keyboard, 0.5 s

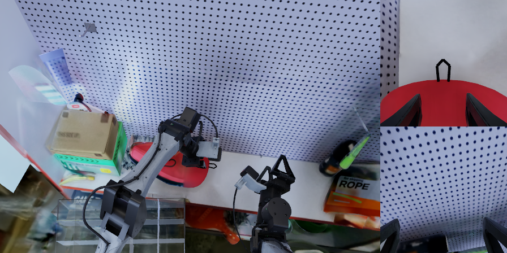R 289 677 364, 29 -6 95, 16 -98 -11, 92. L 80 779 434, 53 84 6, -15 16 -98, 47. Camera 886, 3 80 60, 100 -4 0

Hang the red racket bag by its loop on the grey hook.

L> d29 f23 s1 x6
